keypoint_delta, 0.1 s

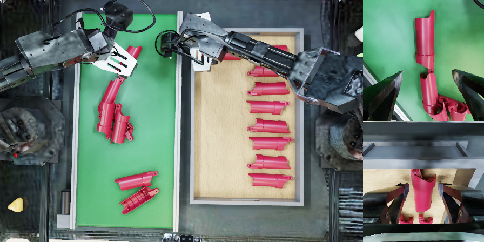R 67 852 226, 29 96 0, 1 0 100, 47. L -191 749 176, 5 99 10, 89 0 -46, 64. Camera 885, -3 100 3, 100 3 0

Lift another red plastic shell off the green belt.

R499486500499500491499500508 L500500500504500498496500502
